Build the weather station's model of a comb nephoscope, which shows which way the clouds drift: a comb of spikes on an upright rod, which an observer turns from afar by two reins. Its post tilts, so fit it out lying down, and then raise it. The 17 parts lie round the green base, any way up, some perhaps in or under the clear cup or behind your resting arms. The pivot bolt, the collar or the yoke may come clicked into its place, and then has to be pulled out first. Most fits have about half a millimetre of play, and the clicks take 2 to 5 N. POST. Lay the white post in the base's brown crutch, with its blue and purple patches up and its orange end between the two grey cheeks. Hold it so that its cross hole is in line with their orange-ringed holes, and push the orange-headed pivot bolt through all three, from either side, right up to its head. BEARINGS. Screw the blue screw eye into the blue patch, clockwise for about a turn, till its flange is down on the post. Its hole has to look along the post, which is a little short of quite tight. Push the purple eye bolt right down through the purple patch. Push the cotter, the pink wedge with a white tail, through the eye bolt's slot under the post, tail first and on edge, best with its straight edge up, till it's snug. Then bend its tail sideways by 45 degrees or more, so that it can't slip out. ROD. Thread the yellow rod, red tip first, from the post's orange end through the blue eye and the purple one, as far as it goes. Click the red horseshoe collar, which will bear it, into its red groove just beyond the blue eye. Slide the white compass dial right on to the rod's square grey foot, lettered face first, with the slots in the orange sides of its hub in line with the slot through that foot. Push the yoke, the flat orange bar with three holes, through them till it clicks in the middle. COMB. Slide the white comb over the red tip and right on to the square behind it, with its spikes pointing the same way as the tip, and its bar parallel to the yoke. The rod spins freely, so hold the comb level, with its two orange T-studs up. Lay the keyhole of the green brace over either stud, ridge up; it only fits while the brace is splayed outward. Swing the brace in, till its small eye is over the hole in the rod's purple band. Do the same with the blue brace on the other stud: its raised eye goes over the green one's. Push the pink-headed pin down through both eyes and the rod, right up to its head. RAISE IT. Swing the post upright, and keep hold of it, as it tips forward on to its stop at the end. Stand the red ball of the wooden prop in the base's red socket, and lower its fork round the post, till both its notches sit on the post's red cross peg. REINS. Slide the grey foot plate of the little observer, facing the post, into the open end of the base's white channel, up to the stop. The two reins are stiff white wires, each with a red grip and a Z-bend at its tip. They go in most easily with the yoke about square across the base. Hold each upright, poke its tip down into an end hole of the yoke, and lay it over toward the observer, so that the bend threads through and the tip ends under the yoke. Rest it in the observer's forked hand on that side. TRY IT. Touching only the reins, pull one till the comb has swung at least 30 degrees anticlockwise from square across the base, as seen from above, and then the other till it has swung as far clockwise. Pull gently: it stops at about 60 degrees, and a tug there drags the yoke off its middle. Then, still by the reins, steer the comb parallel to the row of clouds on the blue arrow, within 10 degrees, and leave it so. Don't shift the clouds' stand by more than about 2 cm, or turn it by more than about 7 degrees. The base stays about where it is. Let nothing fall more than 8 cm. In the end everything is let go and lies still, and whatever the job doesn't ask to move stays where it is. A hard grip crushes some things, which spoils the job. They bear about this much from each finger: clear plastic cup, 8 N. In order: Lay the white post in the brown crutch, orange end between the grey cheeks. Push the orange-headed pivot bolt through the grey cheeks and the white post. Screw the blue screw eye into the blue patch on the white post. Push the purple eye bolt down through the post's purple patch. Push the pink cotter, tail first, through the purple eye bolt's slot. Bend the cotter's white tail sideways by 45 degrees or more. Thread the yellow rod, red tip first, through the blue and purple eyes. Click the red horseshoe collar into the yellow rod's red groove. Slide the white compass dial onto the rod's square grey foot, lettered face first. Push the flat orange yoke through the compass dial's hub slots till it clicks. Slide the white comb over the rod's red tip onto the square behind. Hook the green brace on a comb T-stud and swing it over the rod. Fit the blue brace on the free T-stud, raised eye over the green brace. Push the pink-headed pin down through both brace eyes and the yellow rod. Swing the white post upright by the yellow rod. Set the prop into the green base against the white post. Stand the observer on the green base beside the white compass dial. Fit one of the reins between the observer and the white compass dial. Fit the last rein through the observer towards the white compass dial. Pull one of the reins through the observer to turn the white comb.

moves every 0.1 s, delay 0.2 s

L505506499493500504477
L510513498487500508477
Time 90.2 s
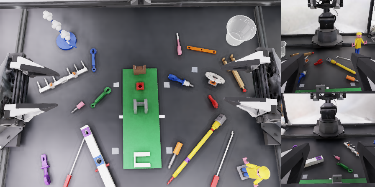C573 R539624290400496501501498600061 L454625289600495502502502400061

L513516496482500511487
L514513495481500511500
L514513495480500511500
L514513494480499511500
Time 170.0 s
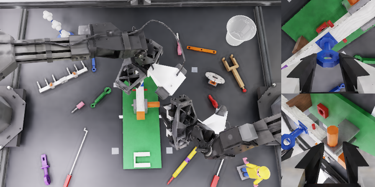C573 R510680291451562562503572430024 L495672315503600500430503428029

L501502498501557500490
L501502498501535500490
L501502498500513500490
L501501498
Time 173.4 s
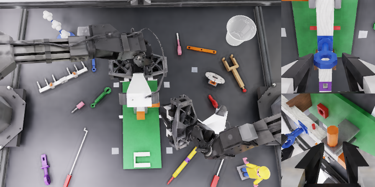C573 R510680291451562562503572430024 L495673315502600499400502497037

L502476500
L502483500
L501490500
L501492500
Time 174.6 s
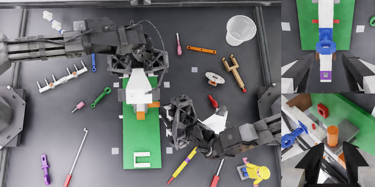C573 R510680291451562562503572430024 L496665315502600499400502497037

L482495479503498501484
L475494470504498501491
L473496466504498501500
L471497467504498502500
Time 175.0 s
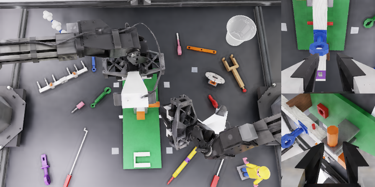C573 R510680291451562562503572430024 L492663312503600501400503495023

L470502468504497503500
L470505468504497503500
L471508468504497503500
L471511469504497503500
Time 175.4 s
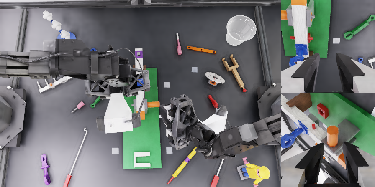C573 R510680291451562562503572430024 L483660300502600506400503492023

L470515469504498503500
L470517470504498503500
L470518470504498503500
L470519470505497503500
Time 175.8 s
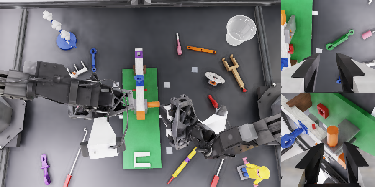C573 R510680291451562562503572430024 L473661289501599510401502488023

L470520471505497503500
L471521471505498503500
L470521472505498503500
L470520472505498503500
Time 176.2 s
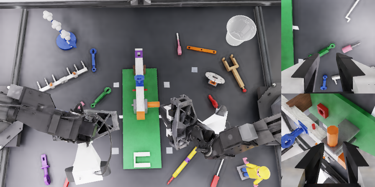C573 R510680291451562562503572430024 L463666278499599515401502483023

L480516483504499503500
L480516483504499503500
L476518480504497503500
L471520473505498503500
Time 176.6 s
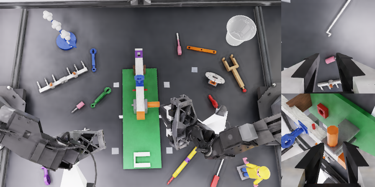C573 R510680291451562562503572430024 L455669269498598518402501481023

L478516482504500503500
L478517483505500504500
L475519482506497504500
L469522476506498504500
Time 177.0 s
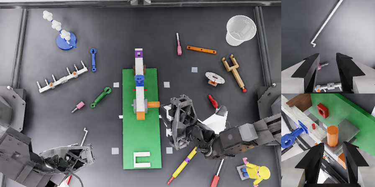C573 R510680291451562562503572430024 L448672261497598521402502479023

L476519484505500504500
L477519485505499504500
L476520484506497504500
L474520481507498504500
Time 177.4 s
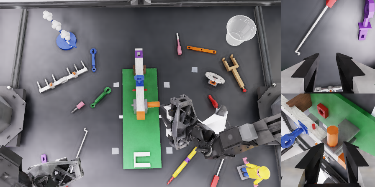C573 R510680291451562562503572430024 L441675253496597524403502476023

L476519484506499504500
L480516488505499503500
L484515491505499503500
L486514493505499503500
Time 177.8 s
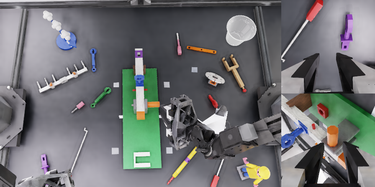C573 R510680291451562562503572430024 L434679246494596527404502473023

L489513495505499503500
L491511496504500502500
L492510496504500502500
L492510496504500502500
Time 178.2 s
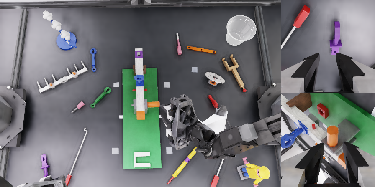C573 R510680291451562562503572430024 L431681243492595529404501472023

L492511496504499502500
L493511497504499502500
L495509499503500501500
L496508501503500501500
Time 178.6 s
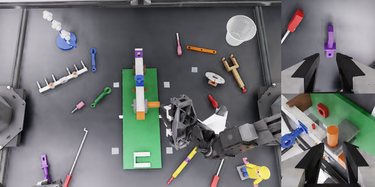C573 R510680291451562562503572430024 L429681241492595530404501471022

L497508502503500501500
L497508502503500501500
L498508503503500501500
L497508503503500502500
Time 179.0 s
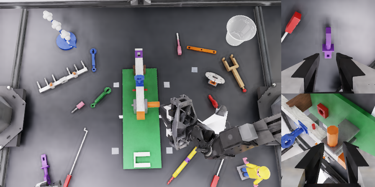C573 R510680291451562562503572430024 L428682240492595530404501471022

L498506503
L498504502
L499502502
L499501501
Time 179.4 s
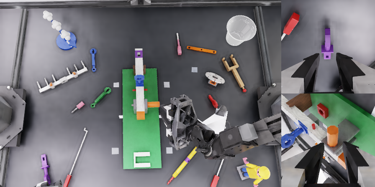C573 R510680291451562562503572430024 L428683240491594532404500471022

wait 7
L499510504
L499520507501499500500
L499523508
L499522508
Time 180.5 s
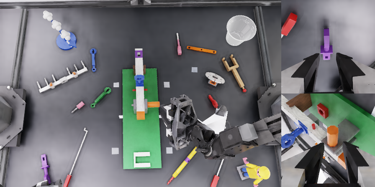C573 R510680291451562562503572430024 L427685241490594533404500471022

L500517507
L501513506
L501510505
L501507504
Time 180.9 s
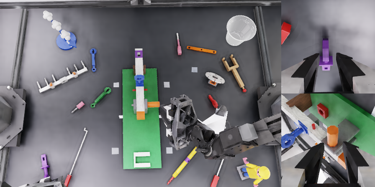C573 R510680291451562562503572430024 L426692243490594533404500472022

L502504504
L502502503
L502501502
L502501502
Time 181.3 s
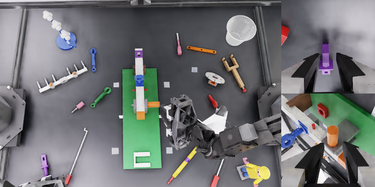C573 R510680291451562562503572430024 L426694244491594533404500472022

L502501502500499499478
L502500501500499499478
L501500501500500500490
L500500501500500500493
